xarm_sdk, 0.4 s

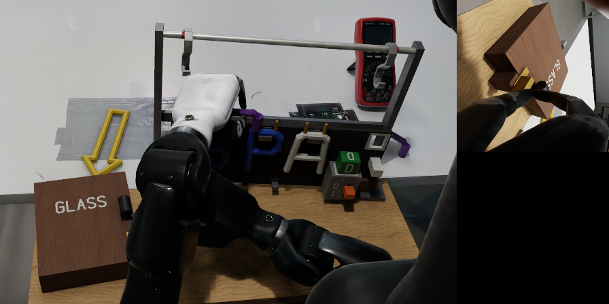R 379 165 86, 19 81 -55, 32 48 82, 0, tips -6 97 165, -5 126 173, -16 96 119, -34 97 119, -51 98 109. L 506 33 179, 46 -55 -70, 81 -7 58, 10, tips -13 100 168, -14 139 175, 1 103 122, 22 107 121, 38 110 118. Camera -115 202 719, 70 -17 -70, -14 -98 10
right.set_servo_cartesian([379.3, 165.3, 86.0, 123.7, -9.5, 160.5])
right.set_gripper_position(0)
right.move_thumb(-5.6, 97.2, 165.1)
right.move_index(-5.5, 126.5, 173.0)
right.move_middle(-16.3, 96.5, 119.1)
right.move_ring(-33.9, 97.2, 118.7)
right.move_little(-50.7, 97.6, 108.6)
left.set_servo_cartesian([505.6, 32.7, 178.9, 140.2, 24.2, 65.9])
left.set_gripper_position(89)
left.move_thumb(-13.3, 100.0, 167.9)
left.move_index(-14.2, 138.5, 175.0)
left.move_middle(1.1, 103.3, 121.7)
left.move_ring(21.8, 106.7, 120.8)
left.move_little(37.6, 109.6, 117.6)

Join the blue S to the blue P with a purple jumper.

right.set_servo_cartesian([380.8, 84.7, 85.3, 120.2, -16.9, 147.7])
right.set_gripper_position(249)
right.move_thumb(-5.6, 90.3, 167.8)
right.move_index(-5.8, 136.9, 176.6)
left.set_servo_cartesian([504.9, 32.9, 178.1, 139.9, 24.0, 65.8])
left.set_gripper_position(248)
left.move_thumb(-13.6, 96.3, 169.1)
left.move_index(-14.5, 142.9, 176.1)
